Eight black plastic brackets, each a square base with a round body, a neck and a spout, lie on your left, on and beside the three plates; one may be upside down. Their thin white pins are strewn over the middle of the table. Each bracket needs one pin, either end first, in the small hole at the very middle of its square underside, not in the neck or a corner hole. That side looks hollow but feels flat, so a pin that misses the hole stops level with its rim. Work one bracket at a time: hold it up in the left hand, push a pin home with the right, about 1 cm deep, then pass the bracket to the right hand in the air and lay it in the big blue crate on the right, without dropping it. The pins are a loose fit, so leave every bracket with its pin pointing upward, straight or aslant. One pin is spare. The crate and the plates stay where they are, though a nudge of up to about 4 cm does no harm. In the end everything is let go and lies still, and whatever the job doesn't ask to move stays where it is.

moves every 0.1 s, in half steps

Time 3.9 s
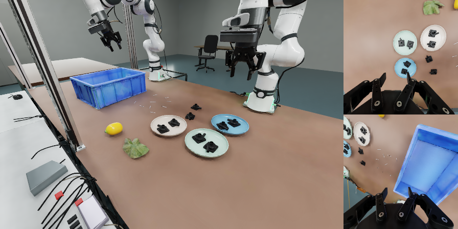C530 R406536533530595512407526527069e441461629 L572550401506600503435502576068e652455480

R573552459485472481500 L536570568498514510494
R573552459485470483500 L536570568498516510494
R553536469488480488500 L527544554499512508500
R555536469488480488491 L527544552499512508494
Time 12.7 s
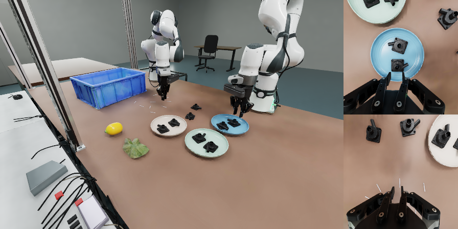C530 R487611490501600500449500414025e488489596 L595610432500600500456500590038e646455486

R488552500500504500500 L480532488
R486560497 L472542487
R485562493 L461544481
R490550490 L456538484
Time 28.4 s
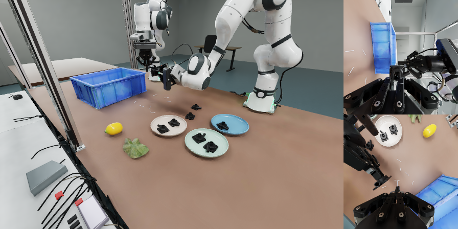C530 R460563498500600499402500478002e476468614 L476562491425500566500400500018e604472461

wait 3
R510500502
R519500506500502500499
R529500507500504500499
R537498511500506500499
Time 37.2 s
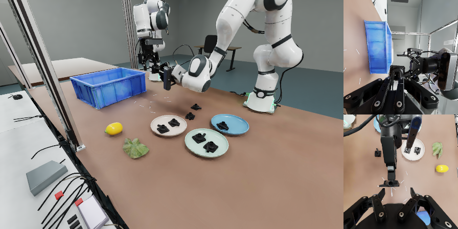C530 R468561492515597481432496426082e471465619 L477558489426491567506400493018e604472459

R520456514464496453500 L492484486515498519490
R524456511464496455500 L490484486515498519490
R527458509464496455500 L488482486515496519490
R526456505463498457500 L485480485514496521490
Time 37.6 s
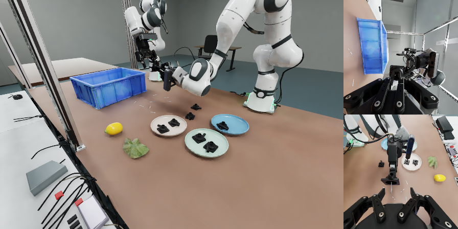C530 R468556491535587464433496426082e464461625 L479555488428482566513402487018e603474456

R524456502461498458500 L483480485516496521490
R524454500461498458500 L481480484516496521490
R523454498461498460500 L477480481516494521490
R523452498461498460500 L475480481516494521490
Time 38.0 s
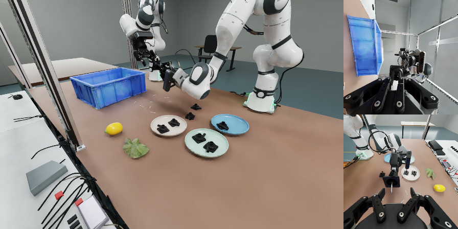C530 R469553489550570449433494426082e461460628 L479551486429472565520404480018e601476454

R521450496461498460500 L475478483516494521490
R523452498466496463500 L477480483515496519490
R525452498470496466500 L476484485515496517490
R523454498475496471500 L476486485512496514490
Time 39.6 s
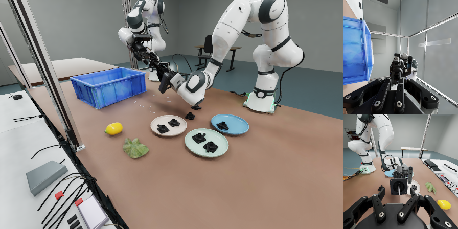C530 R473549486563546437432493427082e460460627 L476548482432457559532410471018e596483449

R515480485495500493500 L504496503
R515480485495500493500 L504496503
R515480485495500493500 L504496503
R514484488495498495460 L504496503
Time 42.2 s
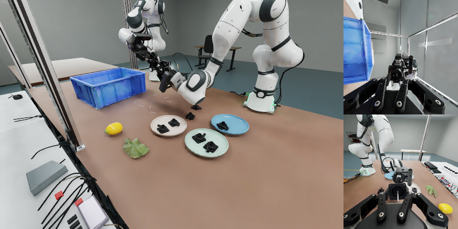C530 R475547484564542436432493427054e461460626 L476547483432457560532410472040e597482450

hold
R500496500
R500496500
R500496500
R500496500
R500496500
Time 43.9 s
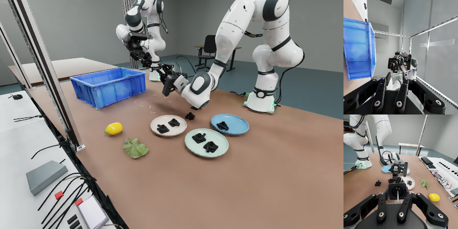C530 R464549488557551436431488429054e458459629 L481551477432460561528408472040e598482448

R428498539512512512490 L540522461500496476500
R430498538512510512490 L539518467497494471500
R426504539513510517490 L539520467498494469500
R411510542516512521490 L544526461496494465500
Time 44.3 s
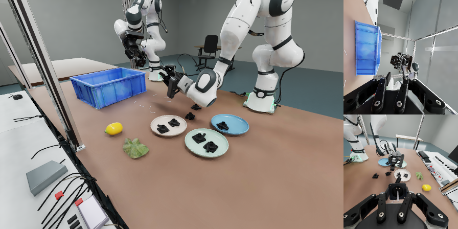C530 R452550493546562436428483432054e454457635 L484554471426470561515405471040e602477449

R427506533514510515490 L541522465497494471500
R426504537514508513490 L544522461498494469500
R419506540515508515490 L544526459498492467500
R406508544517508519490 L547530458498492465500
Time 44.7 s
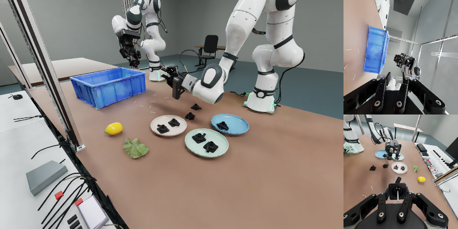C530 R442551497538569439428480433054e452457638 L487556467423480560503404472040e607473450

R426506537514508515490 L541524465497492471500
R426506537514508513490 L543522463497492471500
R421508540516506513490 L546526462498492469500
R408510544519506518490 L549530456498492465500
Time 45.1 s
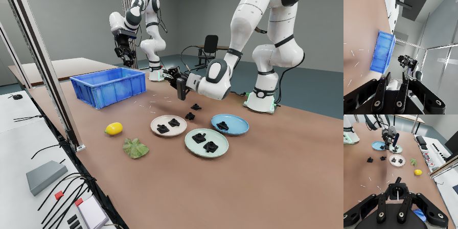C530 R430552502528577443430476433054e450456641 L491559461419493558489404472040e612469453

R424508537516506513490 L543524463499492471500
R424508539518504512490 L544524461499490471500
R421510542520504512490 L546526460500490469500
R410512548526502513490 L549530456498490465500
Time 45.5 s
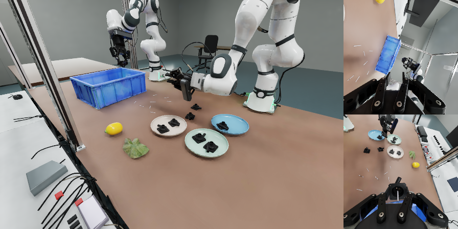C530 R419553507520583448432474432054e448456642 L494562455417504556477407472040e617466455

R426508539521502508490 L545524464499492473500
R422506538523502508490 L546522462497490473500
R415508539527502509490 L548526460497490471500
R404512543532502512490 L551532455498488467500
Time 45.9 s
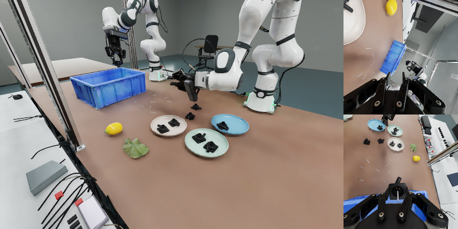C530 R409553512516588455434476429054e447456643 L498564449416516553465411472040e621463457

R416514533529504509490 L545524464499490473500
R409518532530504512490 L546524462499490473500
R404522533534504512490 L548526462497490471500
R393524539538504513490 L551532455498488467500
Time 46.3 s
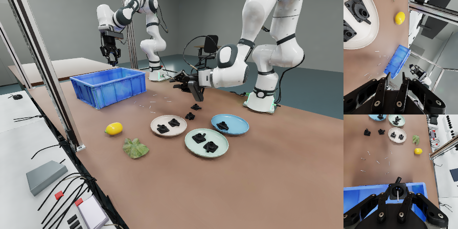C530 R400553516513592463437479426054e447457640 L501566444417526550456415471040e624462458

R409520532532504512490 L545524464499490473500
R404520533534504512490 L545524464499488473500
R401520539538502513490 L548528462499488471500
R390520545543500512490 L553532457498488467500
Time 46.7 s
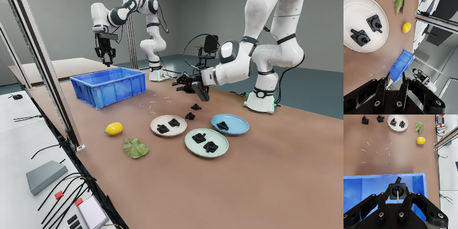C530 R390555520508596475437485424054e448458633 L504569439419537546447421469040e626461460

R404516537535500511490 L547526464499490473500
R400518536535502511490 L546524462497488475500
R399522540535502511490 L546526460497488473500
R394524547537502511490 L549532454498486469500
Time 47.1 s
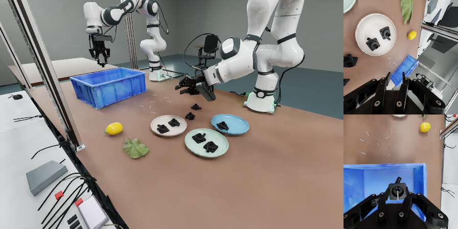C530 R377557525504599488438493422054e449462623 L509573432423550541437429467040e628460461

R409520542531502510490 L543526465498488475500
R407526542523502506490 L542524461498488475500
R406532544518502503490 L544526459497488473500
R401538549514502501490 L548530452498486469500
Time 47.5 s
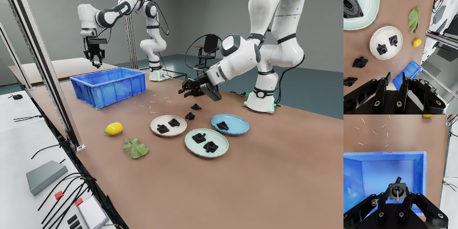C530 R365560529500600495439496421054e447465616 L514576426429560536430438465040e629459461

R421534540513502498490 L538522460498488475500
R429546533509502498490 L536522460498488475500
R436558529509502498490 L537524456497488473500
R432570528507502497490 L540528450495486471500
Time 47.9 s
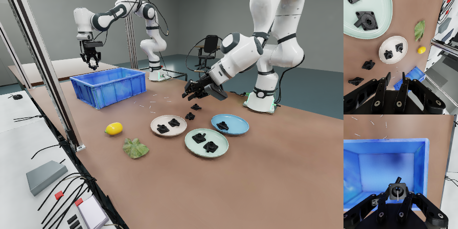C530 R356565535500600497439498421054e445468612 L518578421435569532424447461040e630459462

R439562521507504497490 L532522459498488477500
R442572518504504499490 L532522459498488477500
R446582514 L534526458497486475500
R448594515 L537530452495484471500
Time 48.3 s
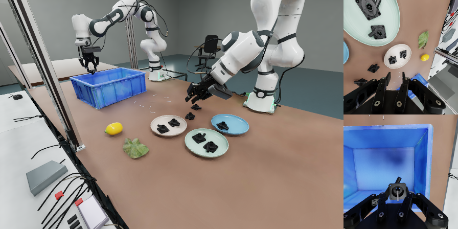C530 R349574537500600498439498421054e442472608 L522580415443577527421456458040e630459461

R459580515 L530526461498488477500
R465588514 L530528461498488477500
R471594513 L532532457497486475500
R475604512 L536538450495484471500
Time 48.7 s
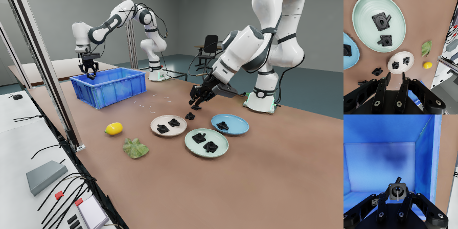C530 R346585537500600498439498421054e439476603 L527582409451584522419465453040e630459461

R479586514 L526534460498488477500
R481592515 L526540456497486475500
R485596514 L530546449496482469500
R487586514 L527548452495484471500
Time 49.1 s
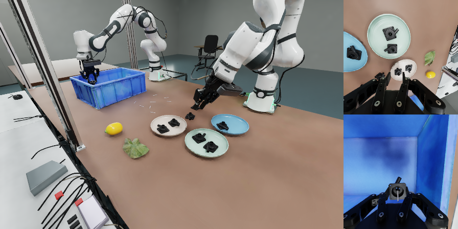C530 R345596537499600498439498421054e437481599 L531584403461591517419475448040e630459460

R489588516 L529552444494480466500
R489586516 L534558439493478462500
R489576516 L537566434492474458500
R489568516 L537572434492472456500
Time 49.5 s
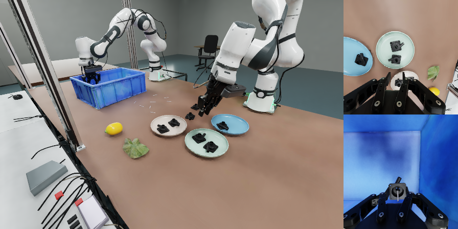C530 R345605537499600499439499421054e436485596 L537589394477597508422486439040e626461458

R489558516 L536578438492470456500
R489552516 L535584441490470455500
R489548516 L530588451494478466500
R489544516 L523586462497486475500
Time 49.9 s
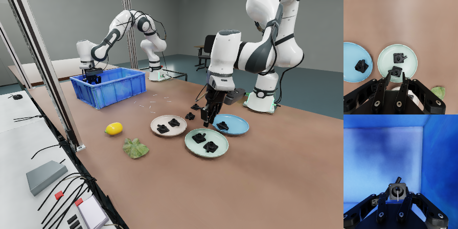C530 R345610537499600499439499421054e435487594 L541598386494600500430496429040e619465454

R489542516 L522580470499492484500
R489536514 L520564477500496488500
R489536514 L515556485499498492500
R489534514 L510550488
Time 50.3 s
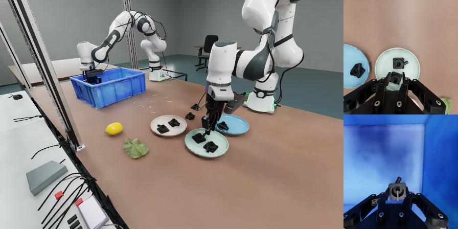C530 R345613537499600499439499421054e435488593 L543605384498600500432499427040e614468452

R487534514 L508548491
R487534516 L507546493
R487534516 L507546493
R487532514 L507542495
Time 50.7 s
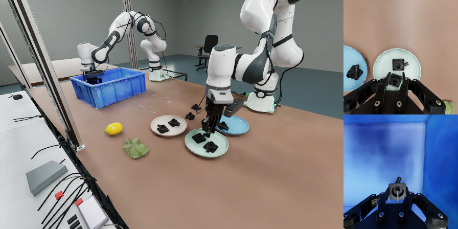C530 R345614538499600499439499421054e434489593 L543608383499600499432499427040e612470451

R487534514 L505542495
R487536514 L505542497
R487536514 L505540497
R487532514 L505534497
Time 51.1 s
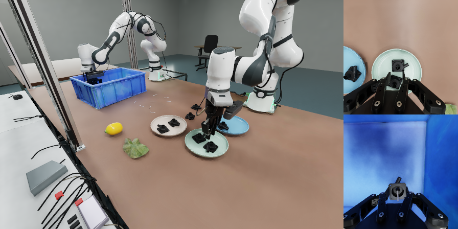C530 R345616538499600499439499421054e434490593 L544610383499600499432499427040e611471450

R487528514 L504530499
R488524512 L504528499
R488524512 L504526499
R488522512 L504526499
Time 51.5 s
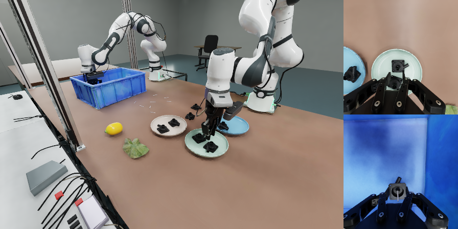C530 R344617538500600499438499421054e433490592 L544610383499600499432499427040e611471450

R491516506 L502524498
R493512505 L500518498
R493512505 L500510498
R493512505
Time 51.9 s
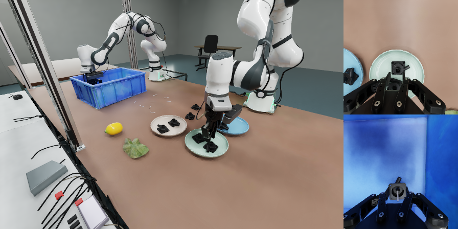C530 R344617539501600498438499422054e433491592 L544614382501600499432500427040e609473449

R493512505 L498496502
R493512505 L497494504
R493512505 L497494506
R493512505 L499496506
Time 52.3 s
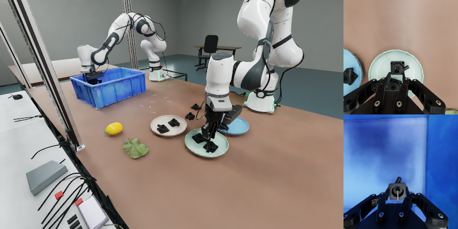C530 R344617539501600498438499422054e433491592 L544614382500600499432500427040e609473449

R493512505 L501496506
R493512505 L503496505
R493512505 L503496505
R493512505 L504496503
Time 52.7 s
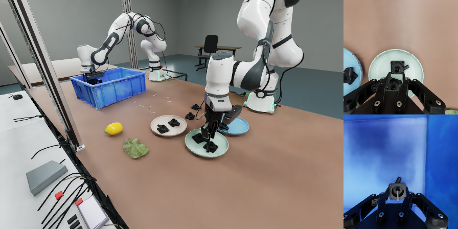C530 R344617539501600498438499422054e433491592 L544614382500600499432500427040e609473449

R493512505 L504496503
R493512505 L504496503
R493512505 L504496503
R493512505 L503496505
R493512505 L503496505
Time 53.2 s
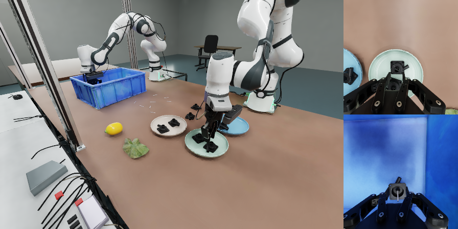C530 R344617539501600498438499422054e433491592 L544614382500600499432499427040e609473449

R493512505 L503498505
R493512505 L505500505
R493512505 L505500505
R493512505 L505500505
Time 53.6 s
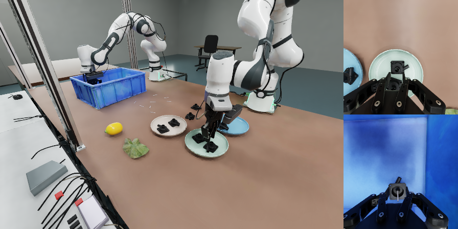C530 R344617539501600498438499422054e433491592 L544614382500600499432499427040e609473449

R493512505 L503500505
R493512505
R493512505
R493512505
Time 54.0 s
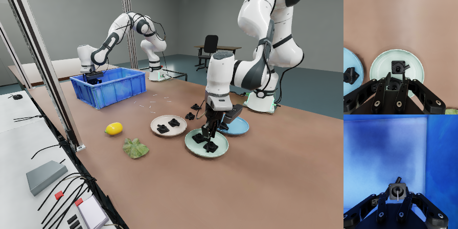C530 R344617539501600498438499422054e433491592 L544613383500600500432500427040e609472449

R493512505
R493512505
R493512505504500501514 L503504494
R493512505504500501513 L506508491
R493512505504500501513 L509520485500498500500
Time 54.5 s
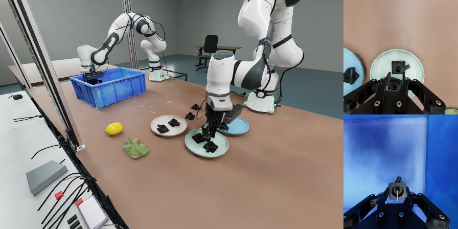C530 R344618539501600499438500422063e433491592 L544614383500600500432500427040e609472449

R495512505504500501508 L512530480
R498504502 L510532481
R503494496 L503536482
R505482497 L497532483
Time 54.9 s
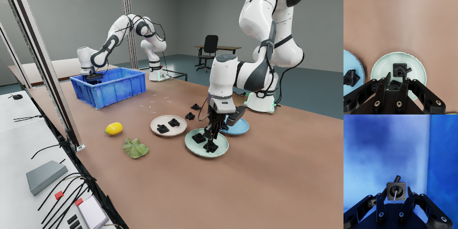C530 R342621540500600501438501422067e432494591 L547615382500600501432501426040e609473448

R506474499 L491526484
R507466503 L489522484
R511460506 L489520484
R515436507 L489520484
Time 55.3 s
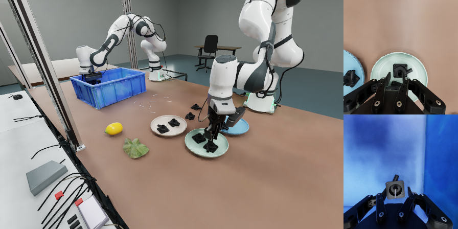C530 R341618538499600500438499421067e432493591 L547616382501600501432501426040e609473448

R517416509 L489518482
R519398510 L491518484
R520386512 L492514488
R520386514 L492508490
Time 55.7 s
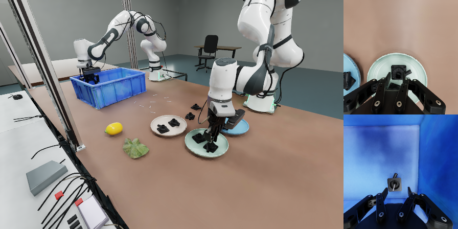C530 R341606537500600498439499421067e434488594 L547618381500600500432500426040e608474447

R521386516 L493500493500500500460
R521388518 L495496495500500500460
R519390518 L498496500500498500460
R519416518 L502498502502498500477
